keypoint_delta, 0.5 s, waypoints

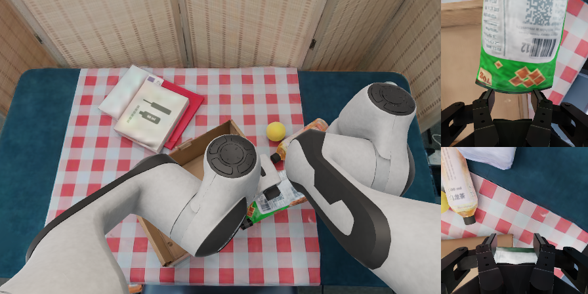R 228 688 228, -6 100 -3, 44 0 -90, 50. L 27 695 150, 4 100 0, 42 -2 -91, 50. Camera 869, -1 92 40, 100 1 0

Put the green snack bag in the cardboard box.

R431500530500500501496500499 L447500517507501501505499511
